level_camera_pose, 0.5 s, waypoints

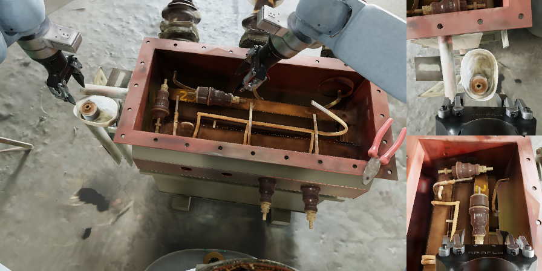R 89 693 456, -45 89 6, 13 0 99, 58. L -325 688 418, 0 100 0, -25 0 -97, 54. Camera 1380, 0 92 40, 100 0 0
R522673364455589506513500599058 L419672354500600500475500403054

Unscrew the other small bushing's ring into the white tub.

R511694366456590505513500599058 L419672354500600500475500403053
